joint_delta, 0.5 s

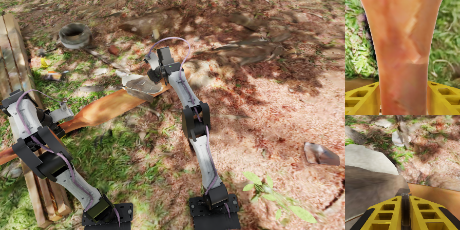R joints 16 144 145 -43 -18 -17, 611 11 188, 60 49 -63, 65 -76 2, 8. L joints 36 111 102 -77 12 93, 328 416 165, 19 -13 -97, -83 -54 -9, 47. Camera -158 -41 918, 57 -4 -82, -8 -100 -1

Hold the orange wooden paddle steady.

R493515481510488495492 L500500500500500500492
